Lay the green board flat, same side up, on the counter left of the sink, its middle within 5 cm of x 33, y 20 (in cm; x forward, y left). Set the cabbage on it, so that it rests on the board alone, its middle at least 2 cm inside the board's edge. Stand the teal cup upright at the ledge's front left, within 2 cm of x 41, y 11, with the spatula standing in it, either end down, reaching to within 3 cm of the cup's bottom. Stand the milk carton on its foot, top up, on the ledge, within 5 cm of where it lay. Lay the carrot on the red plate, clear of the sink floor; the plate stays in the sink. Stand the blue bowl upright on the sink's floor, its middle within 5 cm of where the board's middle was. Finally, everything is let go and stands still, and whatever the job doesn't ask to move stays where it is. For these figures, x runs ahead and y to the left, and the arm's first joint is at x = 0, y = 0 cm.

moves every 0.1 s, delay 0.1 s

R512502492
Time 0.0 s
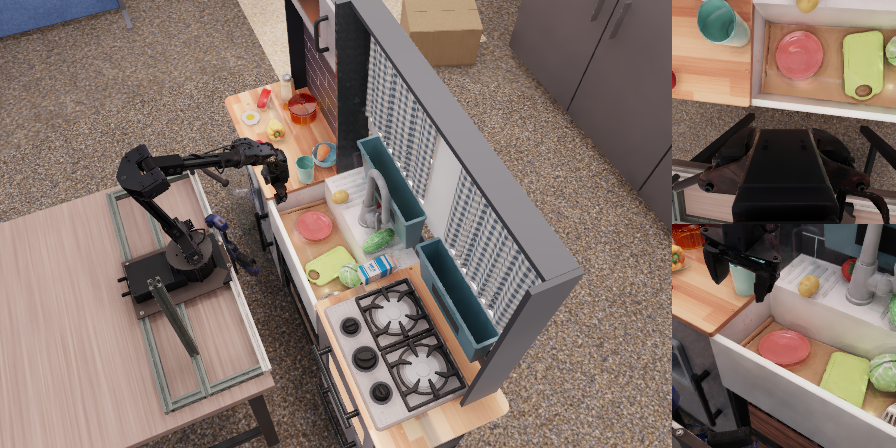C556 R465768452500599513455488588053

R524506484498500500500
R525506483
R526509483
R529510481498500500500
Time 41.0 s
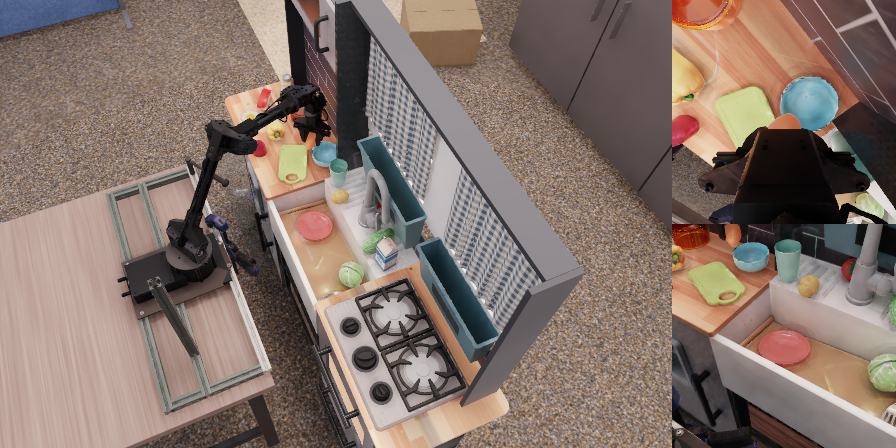C556 R482779500498600497406500535029

R474490488505498498500
R483497477505498498500
R489499475504498499500
R497502475503499499500
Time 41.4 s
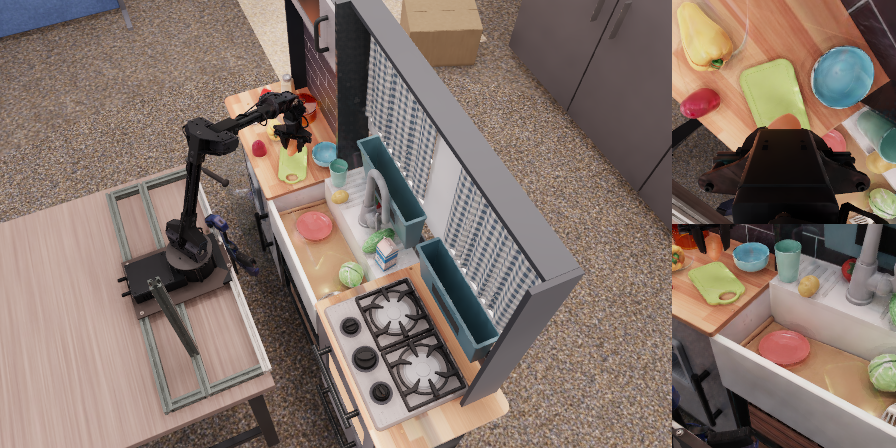C556 R472780493499600500405499530029

R504506472503500498500
R507510469503501499500
R506504480503501499500
R506504480
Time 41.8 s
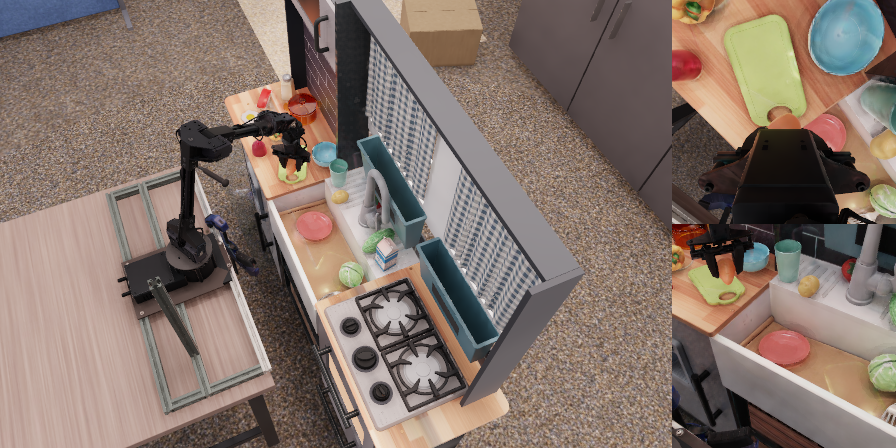C556 R473785481500600502405499530029

R507508476503500499500
R508511470
R507505480502501499500
R507507483502501498500
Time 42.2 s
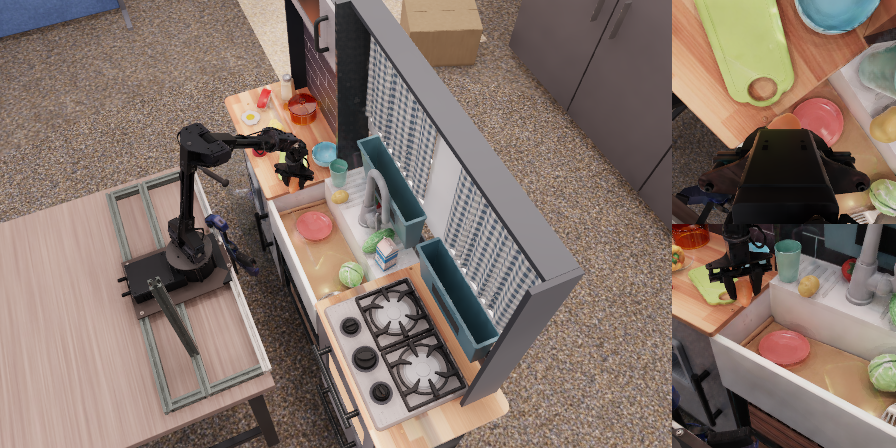C556 R475790471499600503404498529029

R507513479503500498500
R507518473
R507512480
R511516488
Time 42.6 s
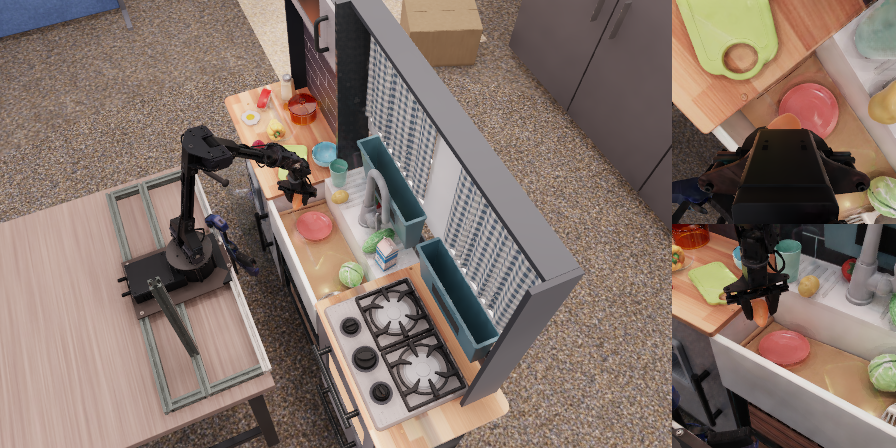C556 R477795463502600506404500528029

R515525491
R515528490501501500500
R514525494
R512521499
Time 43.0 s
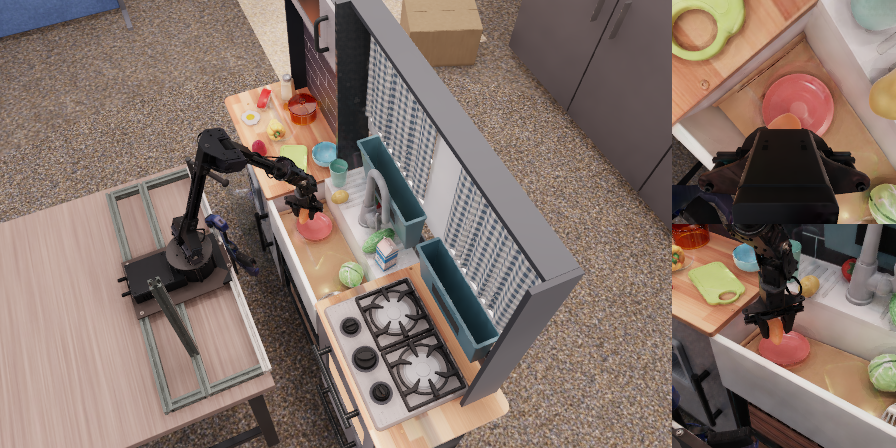C556 R481806459501600506404499528029

R511517503
R510513504
R508511503
R507507503
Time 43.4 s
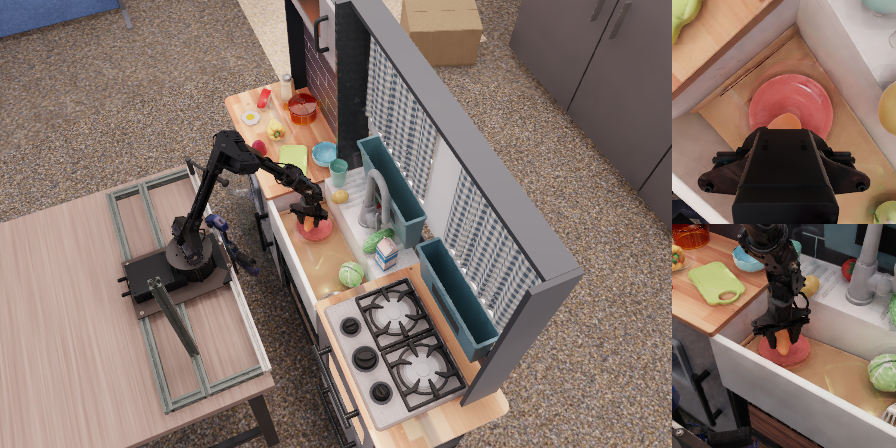C556 R483812459501600506404499528029

R506505503
R505505503
R505506503
R505506503
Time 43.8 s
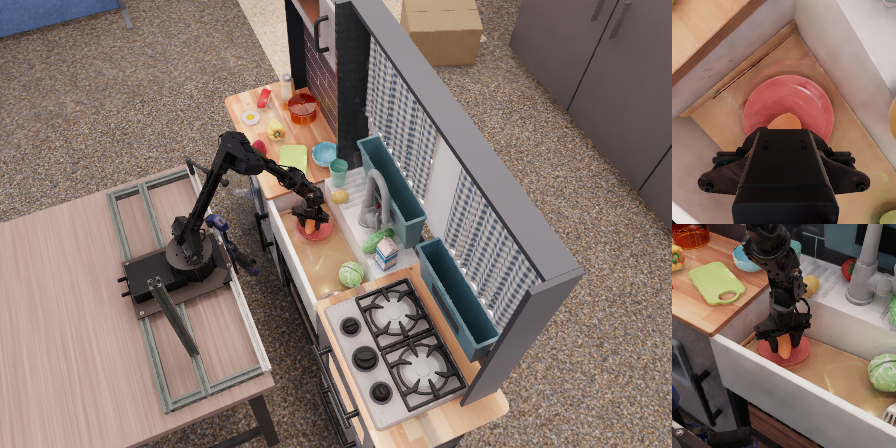C556 R484815459501600506404499528029

R504506503
R504505502
R503504502
R502503502
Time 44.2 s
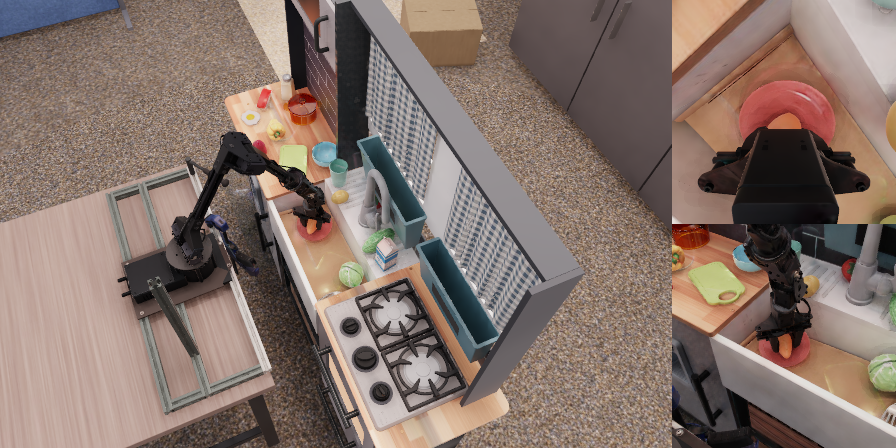C556 R485815459502600507404500528029

R503503502
R503503502
R502503501
R501503500
R500502500
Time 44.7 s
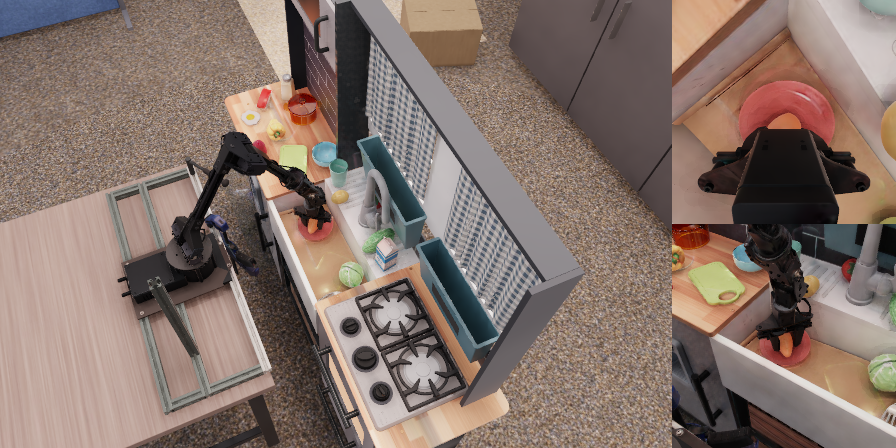C556 R486815460503600507404500528029

hold
hold
R500501500500500500515
R500501500500500500515
R499500500500500501509
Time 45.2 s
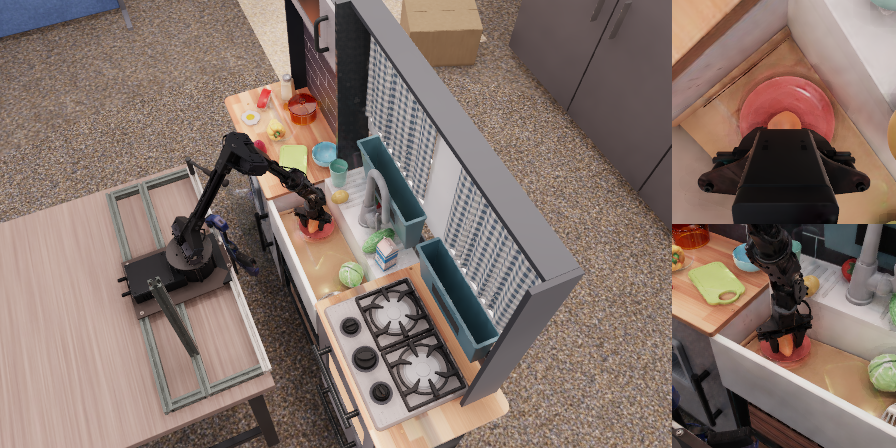C556 R485817460502600507404500528038

R502495502
R502496501
R501497501
R501497501
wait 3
R501481497
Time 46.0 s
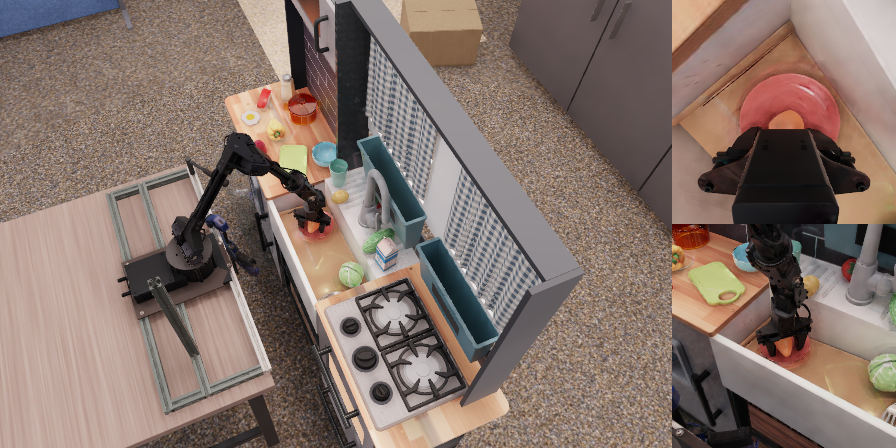C556 R485818459501600507404499528043

R502462493
R508466482500507499500
R511480470500513499500
R508491469500513500500
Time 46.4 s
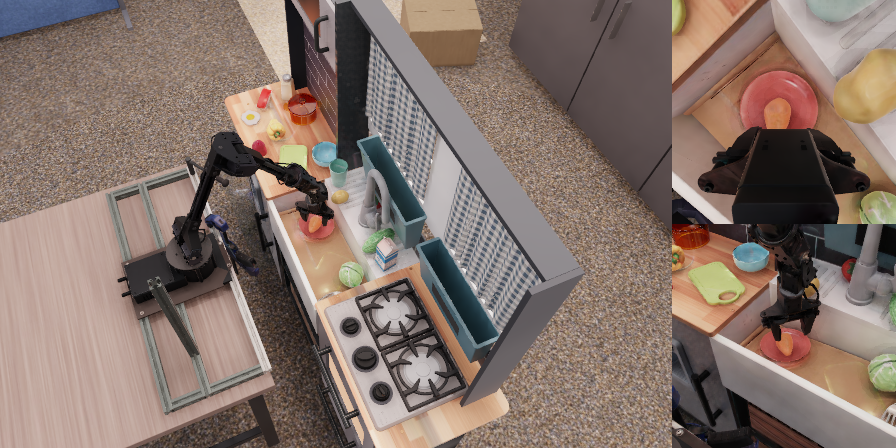C556 R488807456503600509406500533043

R509493468500514500500
R511493466500516500500
R509495472500514500500
R509494473501516501500
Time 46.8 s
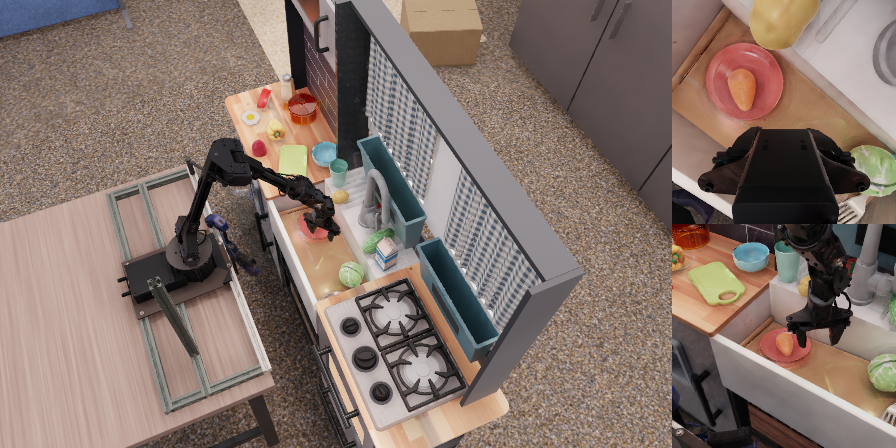C556 R493804442506599508415501552043

R512492473501519501500
R511492476501521500511
R509494481501521499511
R506495489501520499506
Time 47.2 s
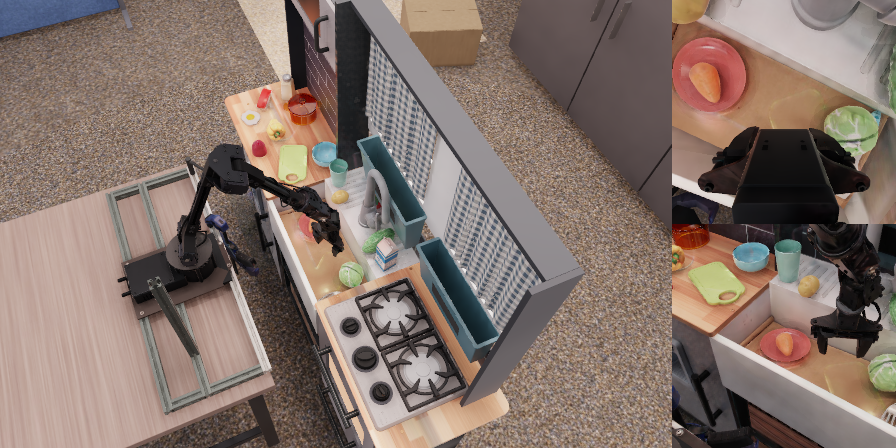C556 R496802433507599508432499573052

R505496493501520499500
R503499494501519499500
R501502494501519499500
R500506493500519499500
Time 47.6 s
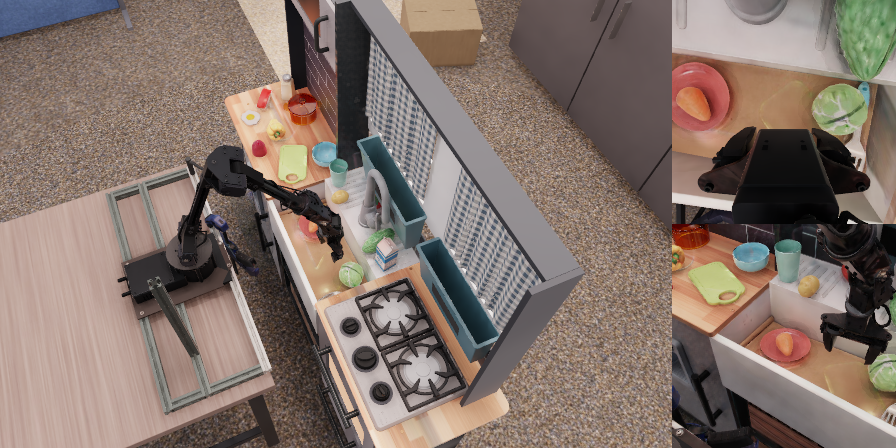C556 R497801431510599508456497590053

R500509493500519499500
R500509493501519499500
R500507493501519500500
R500507492500519501500
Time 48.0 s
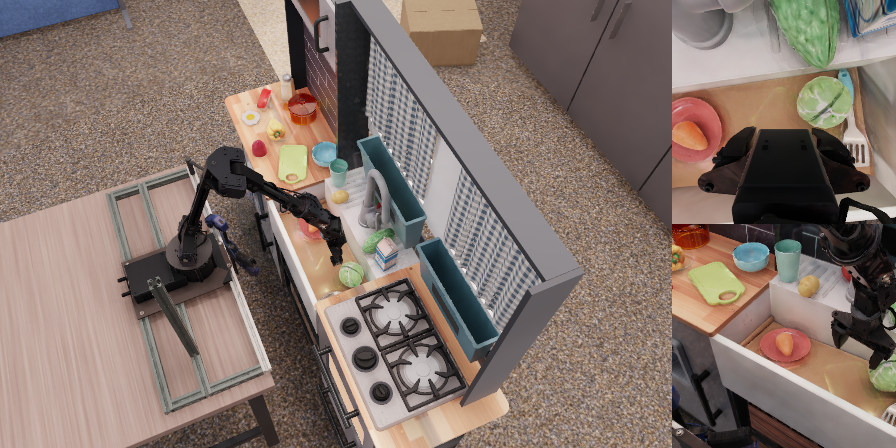C556 R499802429516599506483497599053

R500508492500518500500
R502507493501518500500
R503506494501517500500
R503505495500511500500
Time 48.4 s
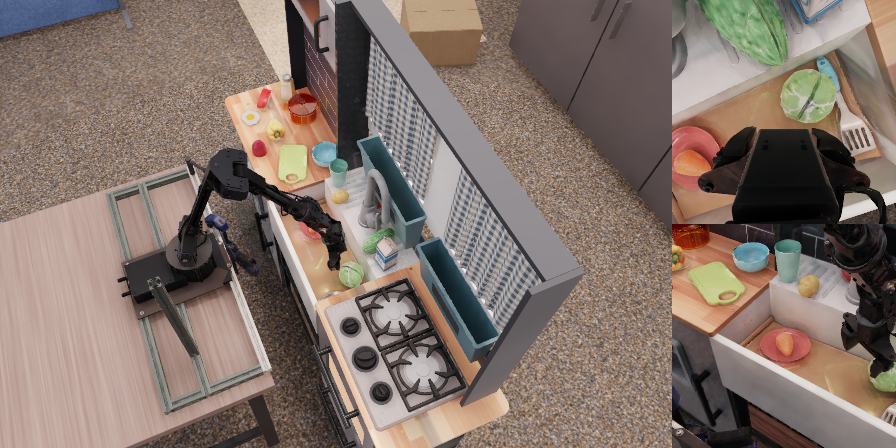C556 R499803426516599503510495599053

R502505495500512500500
R502506494500517500500
R502505496500511500500
R502505497500509500500
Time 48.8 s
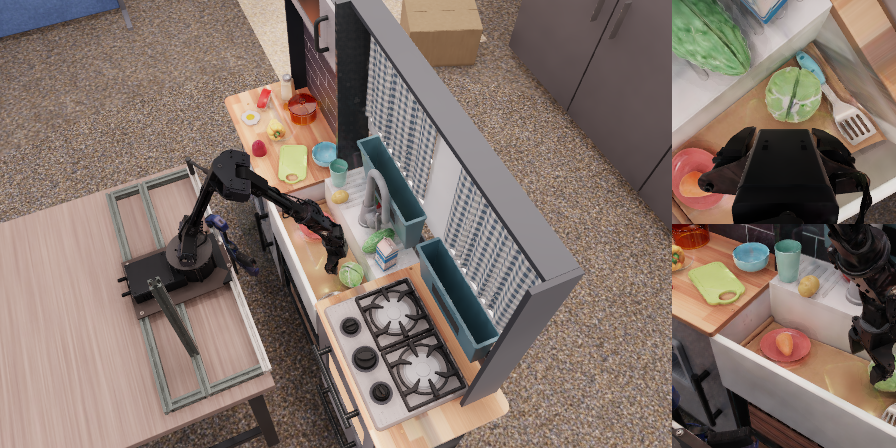C556 R500805424516599501527495596053

R502505496500513499500
R501504497500508499500
R500503499
R500503499
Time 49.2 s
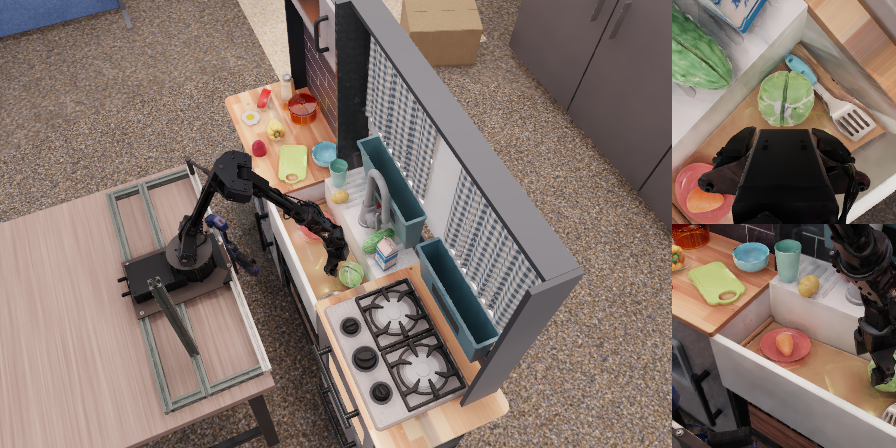C556 R500805423518598500537494593053

R499503500
R499503500
hold
hold
hold
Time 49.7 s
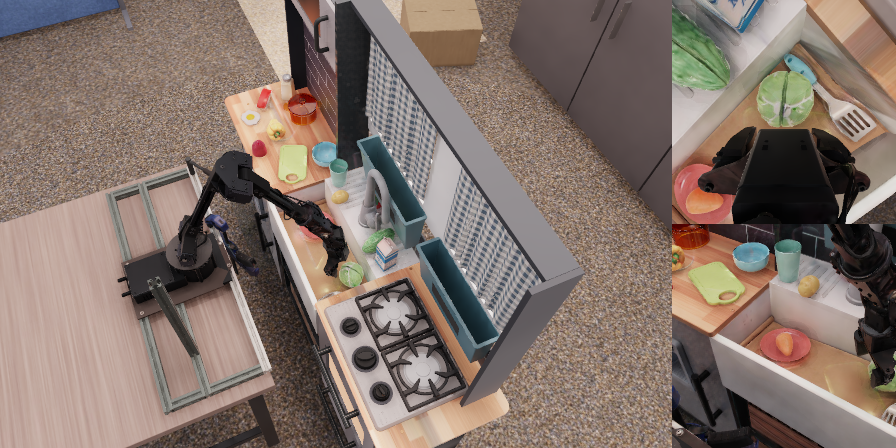C556 R500806423518598499538494592053

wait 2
R499510502
R499518505
R498515504
R500513503
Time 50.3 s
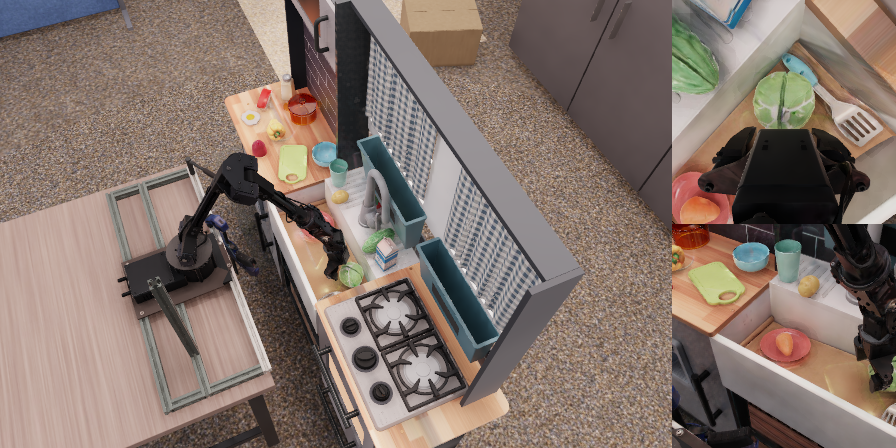C556 R500810423517598499539494592053

R504512503
R504511503
R505505501
R507500499
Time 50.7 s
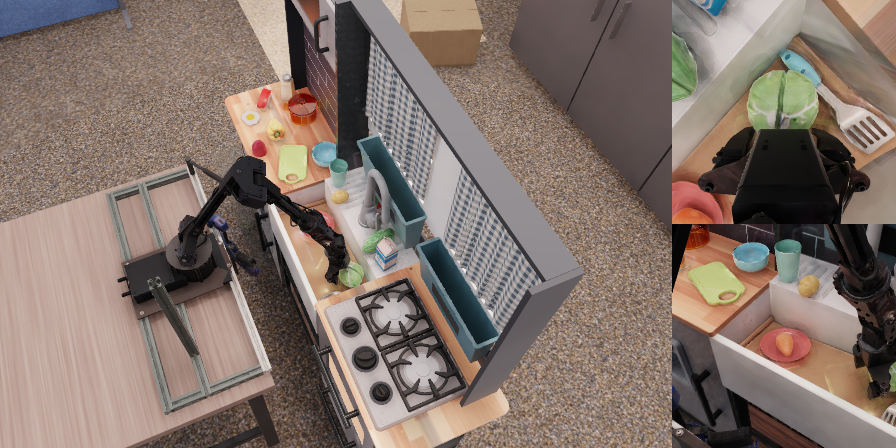C556 R502814423517598499539494592053

R507499499
R507499500
R506500500
R506500500
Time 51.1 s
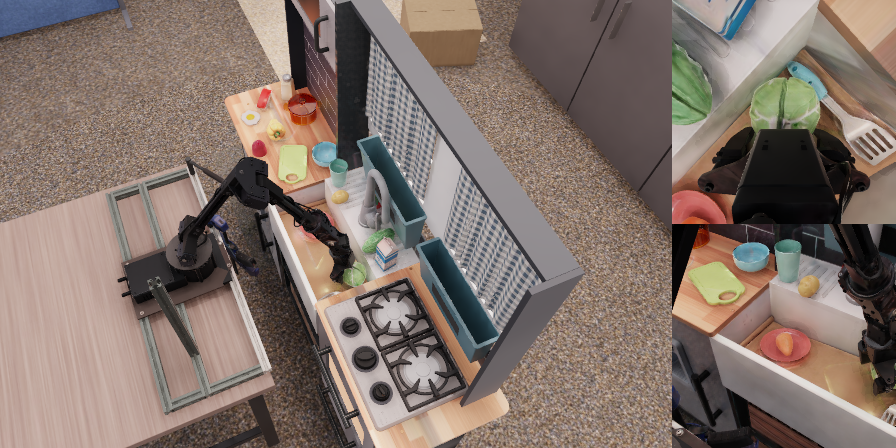C556 R504814423518598499539494592053

R506499500
R505498500
R504499501
R504499501
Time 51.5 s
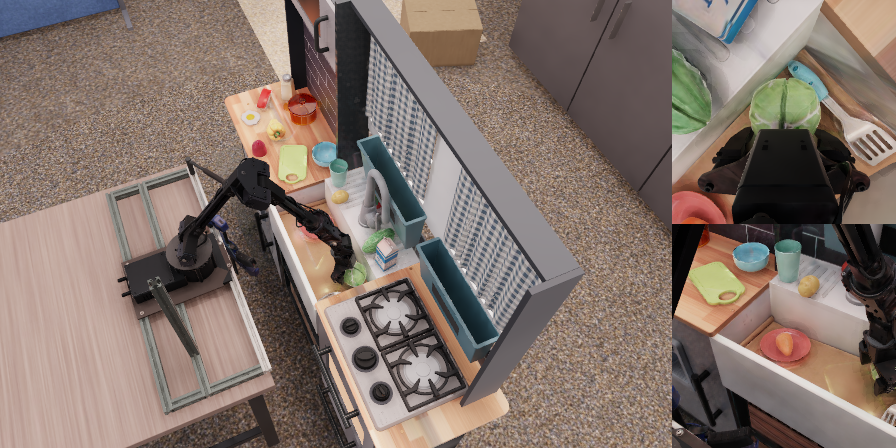C556 R504814423516599499539495592053

R504498500
R504498500
R504498501
R503499501
R502499500
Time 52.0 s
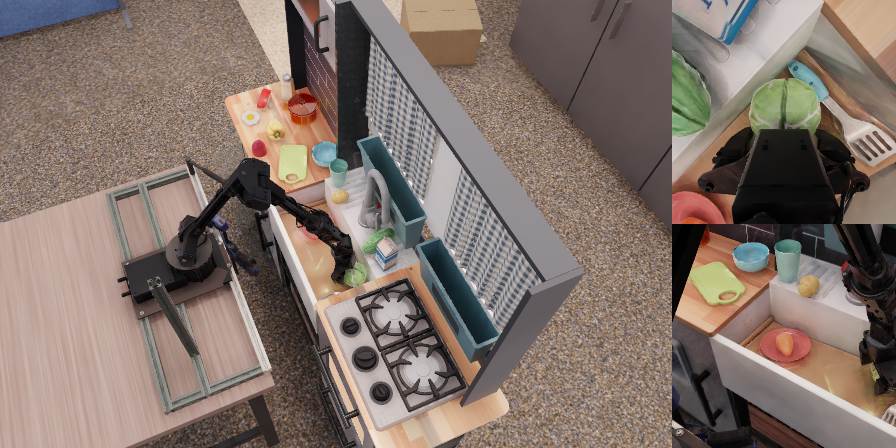C556 R505814423516599499539495592054

R503499501
R502499501
hold
R501499500500500500495
R501499500500500500495
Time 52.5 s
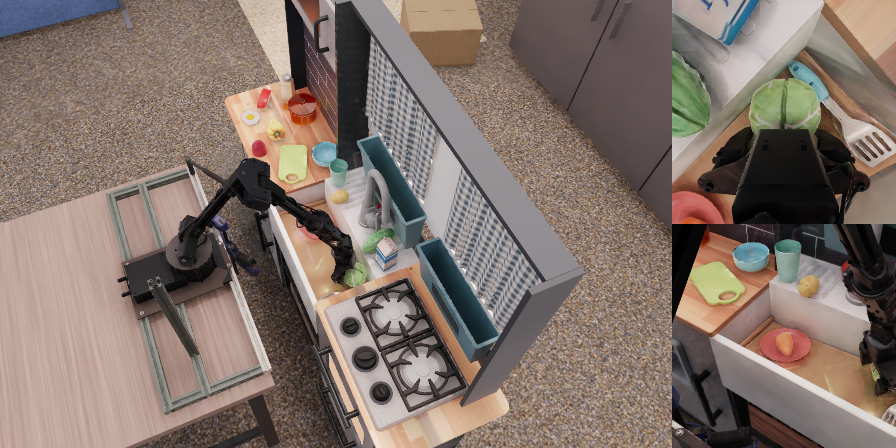C556 R505814423516599499538495592053

R501499501500499500495
R502499501500499499507
R502499501
R496493502
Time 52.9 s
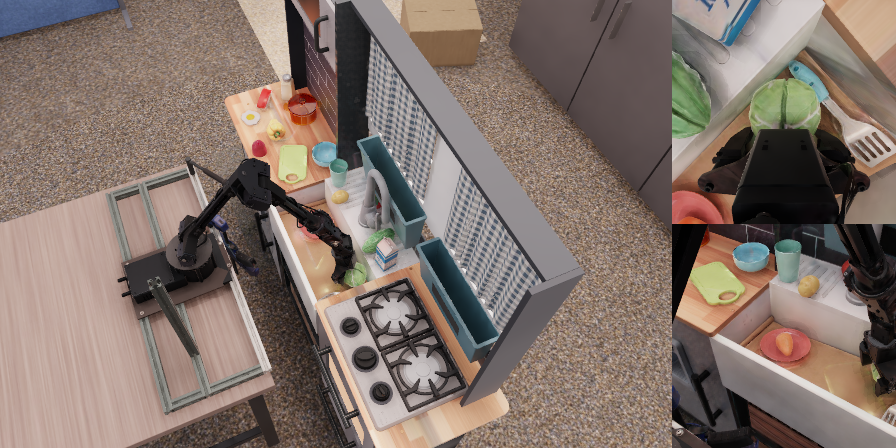C556 R505814423515599498538496592053

R490487502
R487480500
R488473497
R490483497
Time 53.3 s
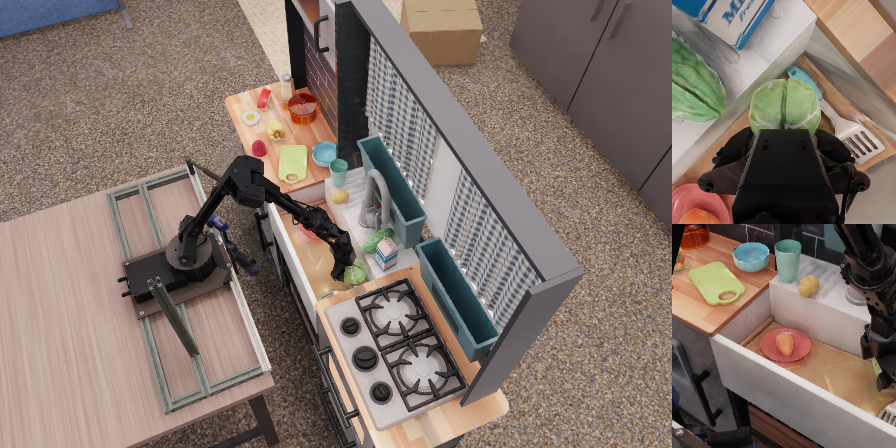C556 R504807423520598499537494593053

R491494498
R491501499500501504500
R491502499500501504500
R491501499500501504500
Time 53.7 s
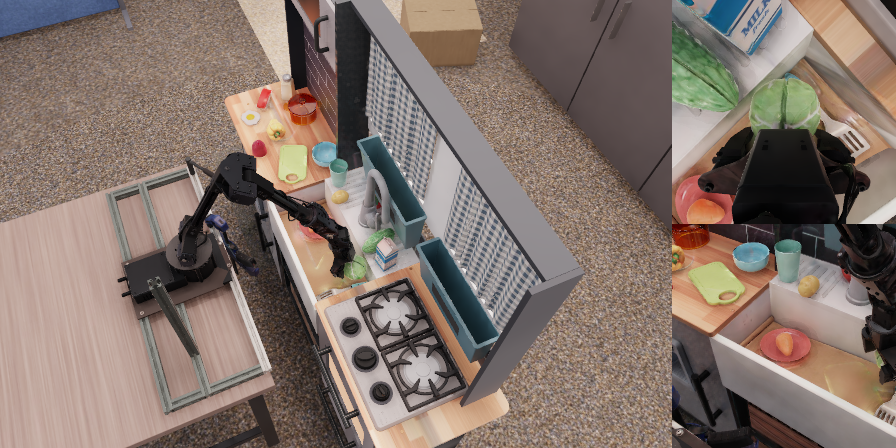C556 R504806423521598499536493593053

R491501499500501503500
R494500499
R496500499
hold
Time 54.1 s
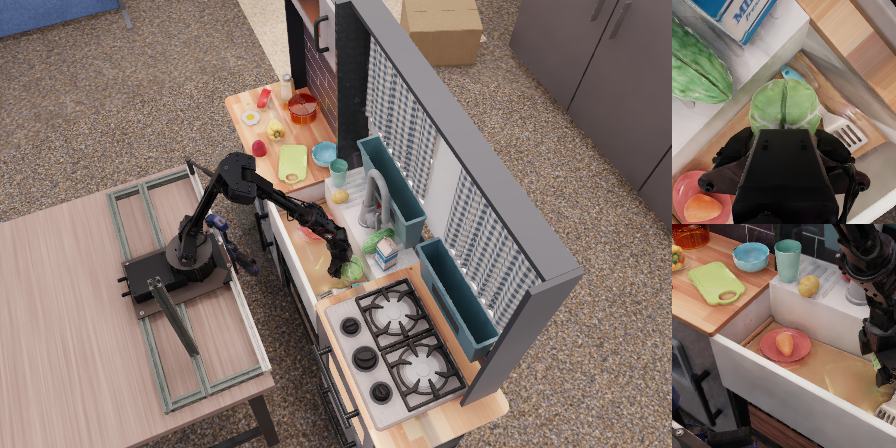C556 R503806423518598499537494593053

hold
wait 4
R497486512498500503500
R494472525496500505500
R491471532494498504500
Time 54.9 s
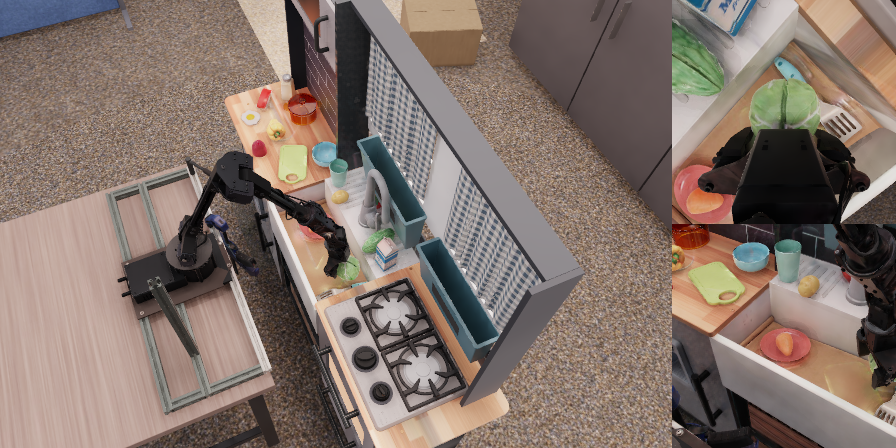C556 R499802424510599496542500591053

R487477536493496504500
R484482534493496505500
R490487527495496503500
R491486527496496502500
